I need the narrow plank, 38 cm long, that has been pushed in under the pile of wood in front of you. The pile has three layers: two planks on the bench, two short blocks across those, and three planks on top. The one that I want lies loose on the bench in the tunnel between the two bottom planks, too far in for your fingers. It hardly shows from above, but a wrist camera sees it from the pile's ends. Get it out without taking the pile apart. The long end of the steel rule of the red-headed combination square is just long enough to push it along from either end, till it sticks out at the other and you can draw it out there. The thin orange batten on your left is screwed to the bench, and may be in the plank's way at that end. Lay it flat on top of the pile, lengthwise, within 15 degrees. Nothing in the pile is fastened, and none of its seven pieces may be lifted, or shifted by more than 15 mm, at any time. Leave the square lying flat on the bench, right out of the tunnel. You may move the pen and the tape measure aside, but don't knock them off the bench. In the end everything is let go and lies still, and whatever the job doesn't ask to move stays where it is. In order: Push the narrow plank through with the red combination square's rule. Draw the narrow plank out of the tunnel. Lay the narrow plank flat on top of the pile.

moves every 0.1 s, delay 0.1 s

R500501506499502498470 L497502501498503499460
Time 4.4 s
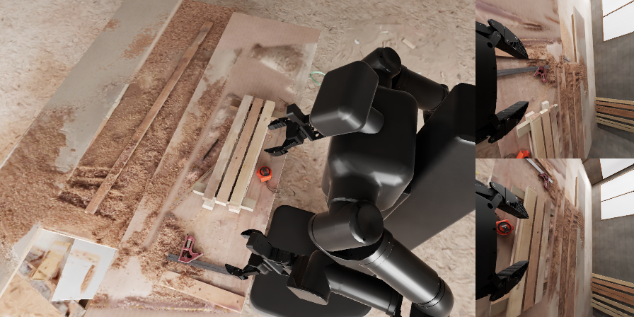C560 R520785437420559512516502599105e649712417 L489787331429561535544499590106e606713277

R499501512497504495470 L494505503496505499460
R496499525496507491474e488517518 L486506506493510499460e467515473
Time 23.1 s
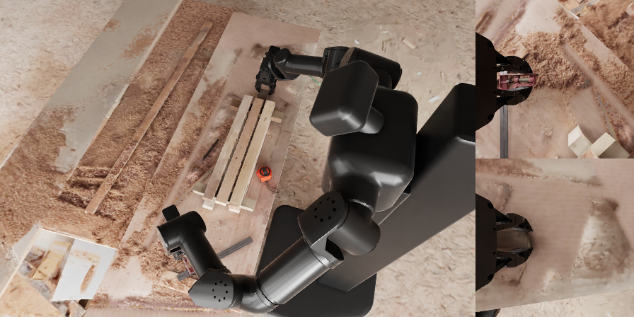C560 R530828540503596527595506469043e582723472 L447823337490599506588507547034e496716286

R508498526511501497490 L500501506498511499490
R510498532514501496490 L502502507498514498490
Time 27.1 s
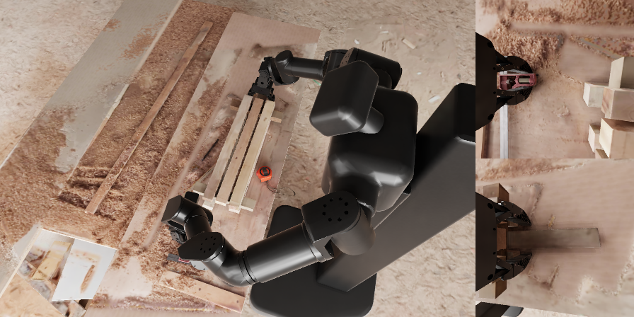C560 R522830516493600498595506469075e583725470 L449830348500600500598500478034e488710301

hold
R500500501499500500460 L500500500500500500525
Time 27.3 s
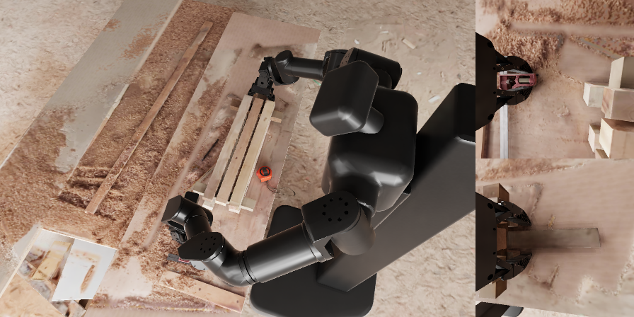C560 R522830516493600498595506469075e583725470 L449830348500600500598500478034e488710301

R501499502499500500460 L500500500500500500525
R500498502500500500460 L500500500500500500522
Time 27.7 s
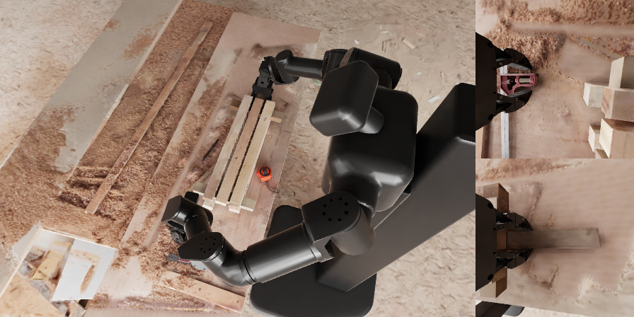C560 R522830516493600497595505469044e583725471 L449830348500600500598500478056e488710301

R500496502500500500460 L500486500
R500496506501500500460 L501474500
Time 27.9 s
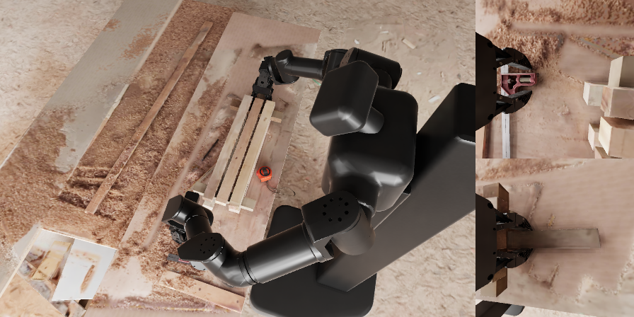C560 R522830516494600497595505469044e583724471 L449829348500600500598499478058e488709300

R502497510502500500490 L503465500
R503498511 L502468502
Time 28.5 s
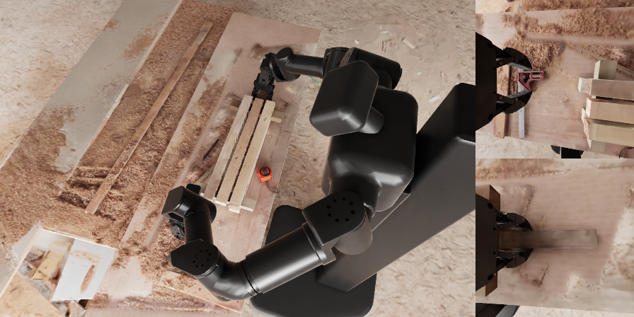C560 R524829524495600505595506469044e583723472 L452811347501600499598499478058e485700291

R511498534512500496490 L503482501
R510498527509500496490 L502488501
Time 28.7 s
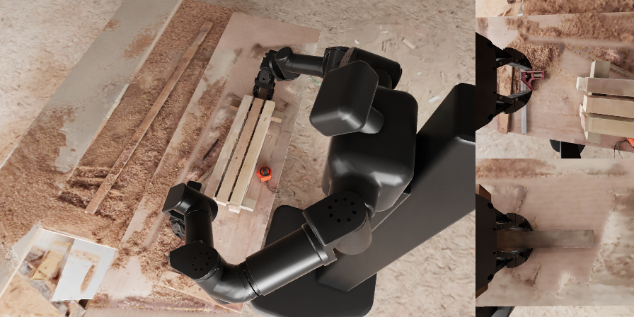C560 R526829530498599513595506469044e582723472 L453806347500600499598499478058e484698289

R509497526509501497490 L500493502
R511496534511501496490 L499497501
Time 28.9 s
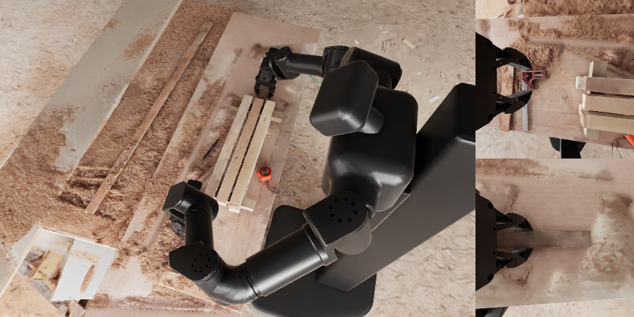C560 R528829535500598519595506469044e582722473 L454805347500600499598500478058e484697288

R509497527509500497490 Le502503497
R508490526509500497490 Le502504498
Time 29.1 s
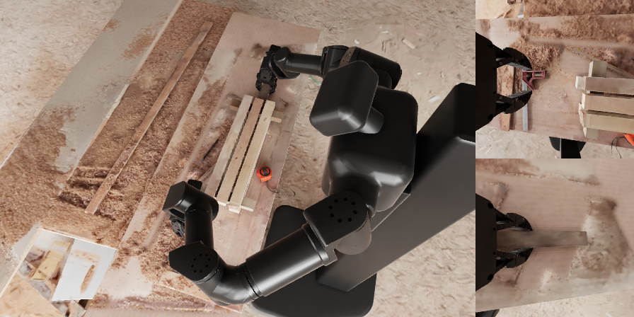C560 R530828541502596526595506469044e581722473 L454804347500600499598500478058e484697288

R510484530511500496490
R508487523509500497490
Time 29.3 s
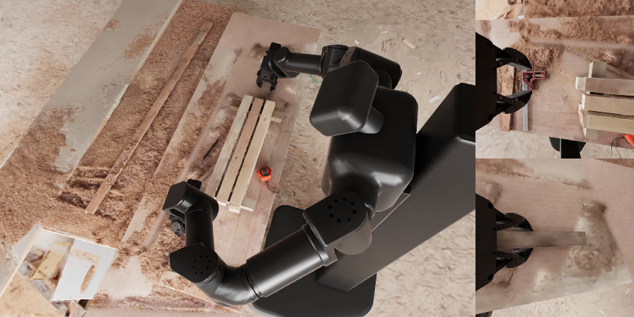C560 R531826547504594533595506469044e581722473 L453804347500600500598500478058e485697288

R507486520508500497490
R509480524510500496490
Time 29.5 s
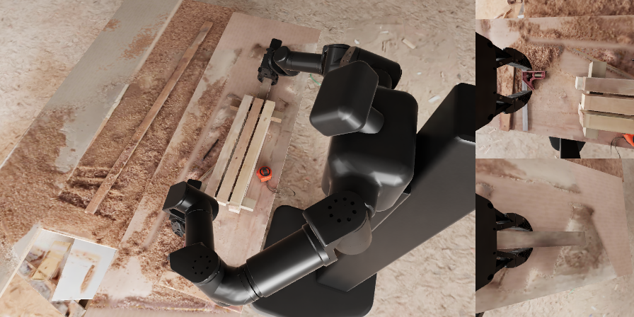C560 R533823551506592538595506470044e582721474 L454804347500600500598499478058e485697288

R508483520508500497490
R506488518504499499490
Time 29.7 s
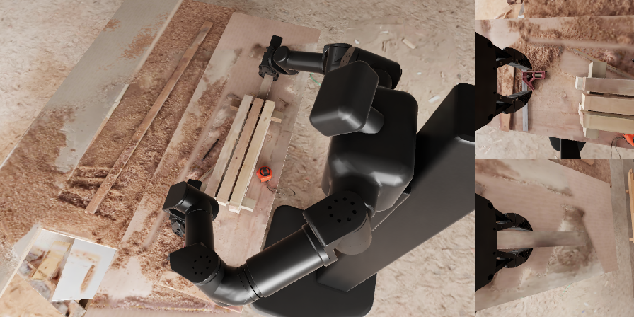C560 R535819556509589545595506470044e583721474 L453804347500600500598500478058e485697288

R508487523
R510478527499500500490
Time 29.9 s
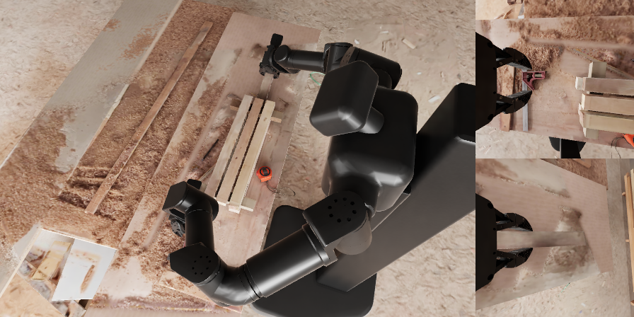C560 R536818558509588546595506471044e583719475 L453804347500600500598500478058e485697288

R506475521496501501490e496486511
R503479515496501502490
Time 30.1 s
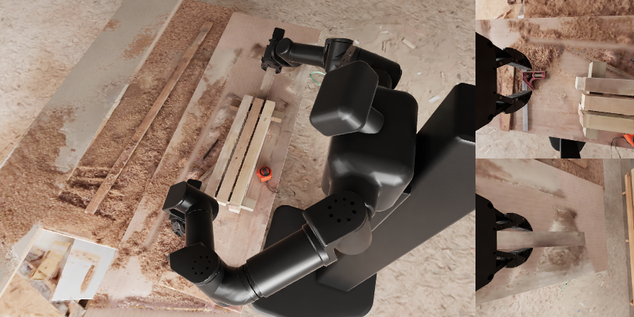C560 R537814563509589544596505471044e583717477 L453804347500600500598500478058e485697288

R501481510495501503490
R501483507494500502490
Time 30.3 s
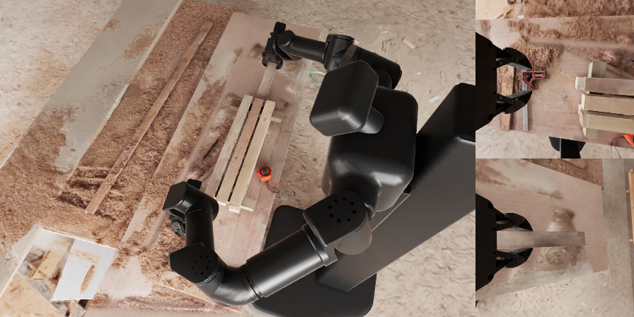C560 R538811564507591541595505470044e582715479 L453804347500600500598500478058e485697288

R501483507495501502490
R501486506496501502490
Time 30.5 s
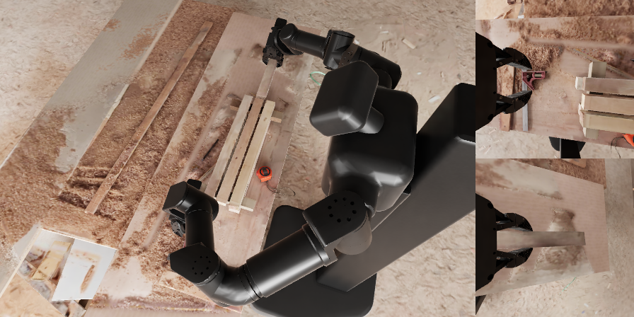C560 R538808565506593537595505470044e581712481 L453804347500600500598500478058e485697288

R501489504497500502490
R500490504498500501490
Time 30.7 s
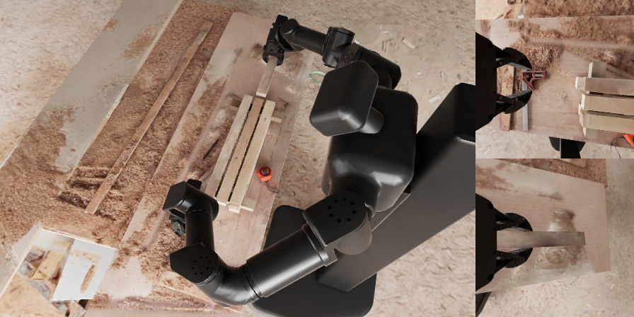C560 R538806566505594534595505470044e580711482 L453804347500600500598500478058e485697288

R500491504497500501490
R500490503497501501490
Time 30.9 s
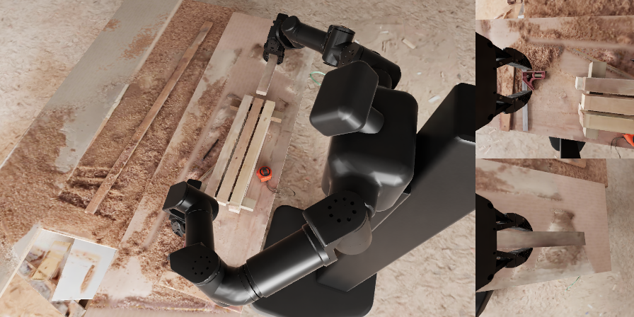C560 R538804566505595532595505470044e580709482 L453804347500600500598500478058e485697288

R501490504497501501490
R500494503
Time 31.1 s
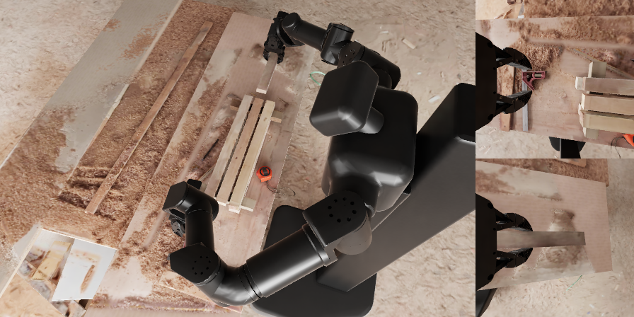C560 R538803566504595529595505469044e578708483 L453804347500600500598500478058e485697288

R500496503
R500498502
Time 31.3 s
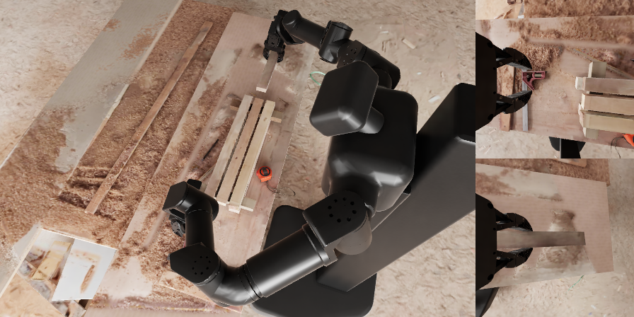C560 R538802566504596528595505469044e577707484 L453804347500600500598500478058e485697288

R501498501
R501498501e504501500
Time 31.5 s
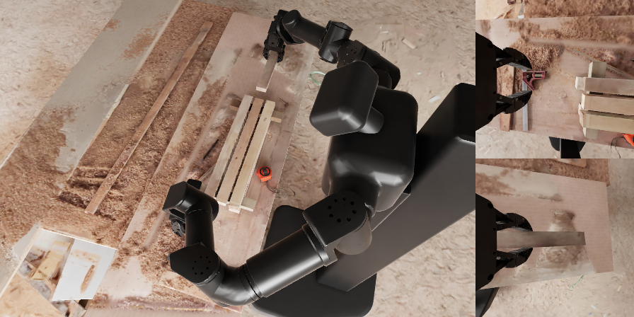C560 R538802566504596528595505469044e577707484 L453804347500600500598500478058e485697288

R501498501
R501499501
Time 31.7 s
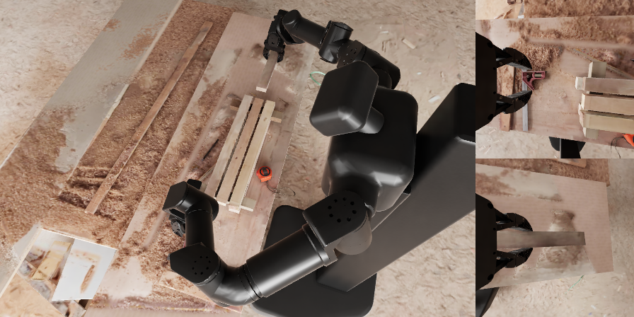C560 R538802567504596528595505469044e577707484 L453804347500600500598500478058e485697288

hold
hold
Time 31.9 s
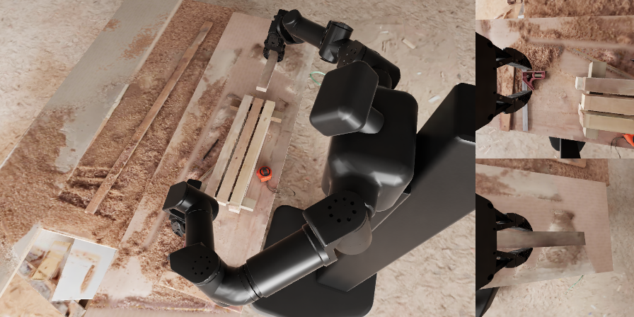C560 R538802567504596528595505469044e578707484 L453804347500600500598500478058e485697288

R497499492
R494499484
R491502473
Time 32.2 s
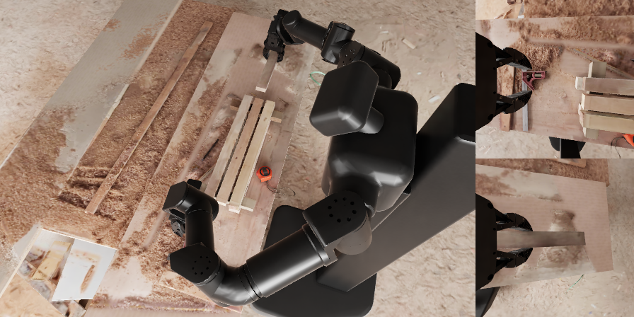C560 R537801565504596529595505469044e581708483 L453804347500600500598500478058e485697288

R491502467
R489503463
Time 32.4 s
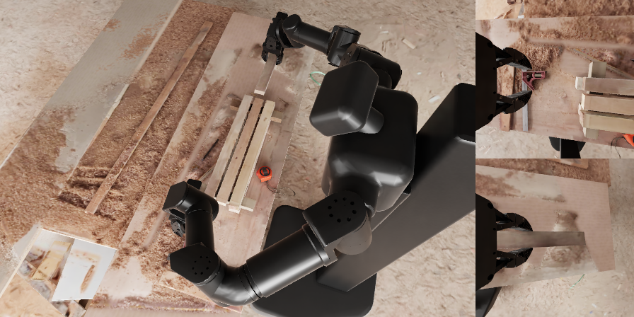C560 R536801559504596529595505468044e586711482 L453804347500600500598500478058e485697288

R494503477
R493502477
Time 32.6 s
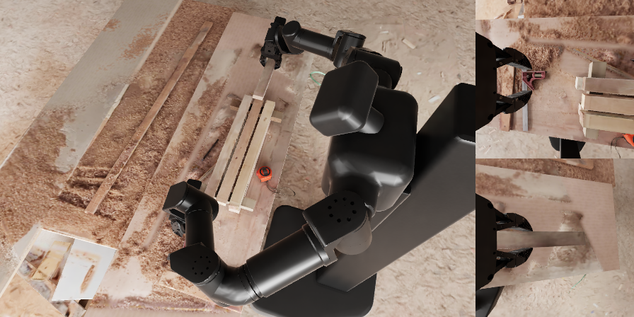C560 R534801553504596529595505469044e591714480 L453804347500600500598500478058e485697288

R491500471
R487502462
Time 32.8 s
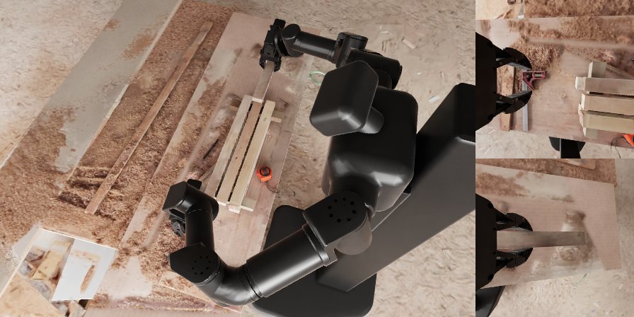C560 R533801549504596529595505469044e593715478 L453804347500600500598500478058e485697288

R492502474
R492501475
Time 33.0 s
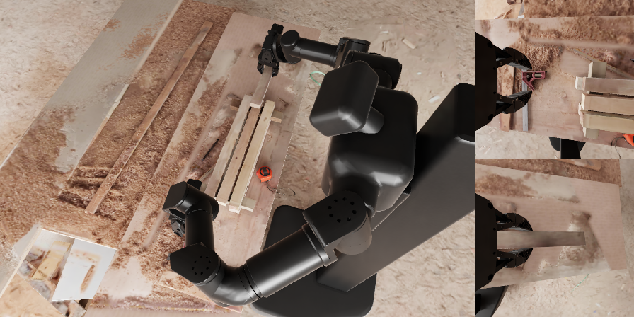C560 R530802542504596528595505469044e596718476 L453804347500600500598500478058e485697288

R491499471
R488501463
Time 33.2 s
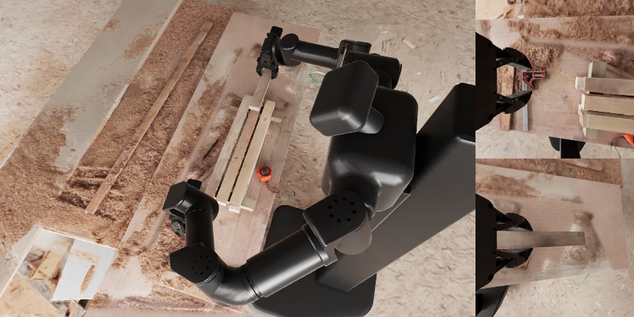C560 R529801537504596529595505469044e597719474 L453804347500600500598500478058e485697288

R492501474
R491501474
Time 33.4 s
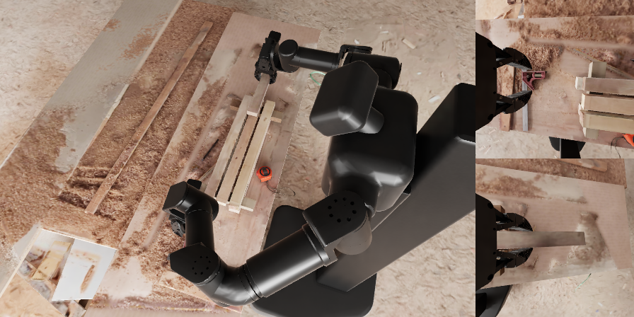C560 R527801530504596529595505469044e598722472 L453804347500600500598500478058e485697288

R491501469
R488502462e504505494
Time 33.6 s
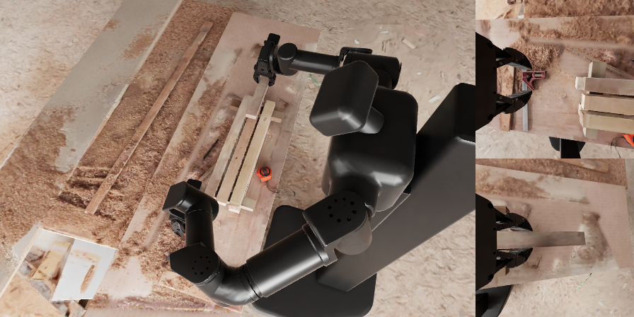C560 R525801526504596529595505469044e599723470 L453804347500600500598500478058e485697288

R492502473e503499500
R492501474501499500490
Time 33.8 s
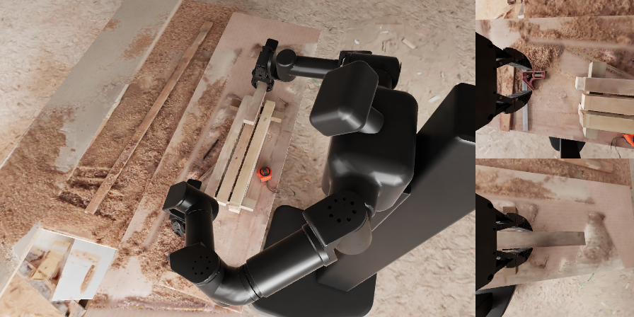C560 R523801519504596529595506469044e599724469 L453804347500600500598500478058e485697288

R491501469
R488503460
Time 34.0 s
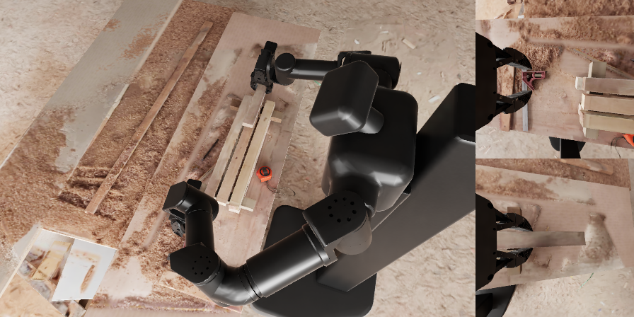C560 R522801515504595530595506469044e600725468 L453804347500600500598500478058e485697288

R492502473
R491501474e497500501
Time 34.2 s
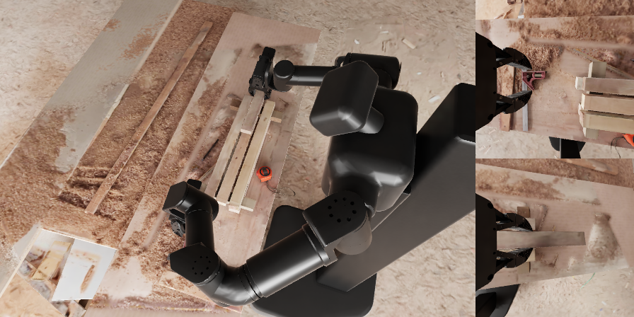C560 R520802507504595530595506469044e599727466 L453804347500600500598500478058e485697288

R489499470e494501500
R486500462
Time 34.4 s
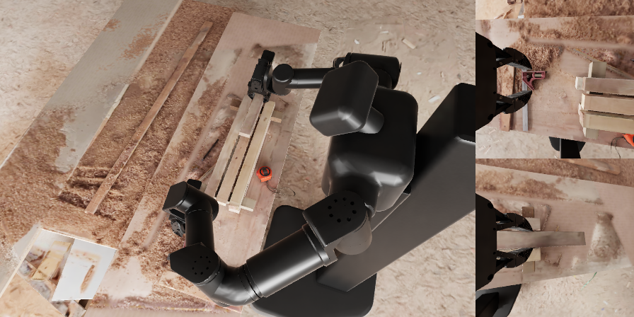C560 R519802503504595530595506468044e599727466 L453804347500600500598500478058e485697288

R490500473
R490500473
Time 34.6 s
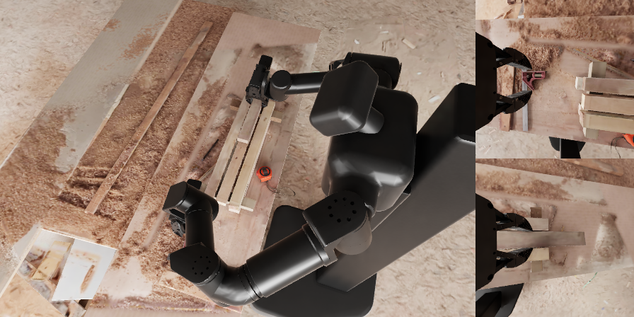C560 R517802496504595530595505469044e597728465 L453804347500600500598500478058e485697288

R489499469e485488517
R486500462
